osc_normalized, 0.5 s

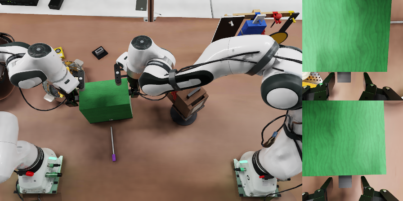R 321 86 189, -2 17 -98, 99 17 1, 56. L 267 357 190, -4 -3 -100, -98 -17 5, 56. Camera -151 -7 1105, 42 0 -91, 2 -100 1

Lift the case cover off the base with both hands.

[-0.002, -0.003, -0.001, 0.000, 0.005, 0.000, 0.64, -0.001, -0.004, -0.001, 0.001, 0.005, 0.001, 0.65]
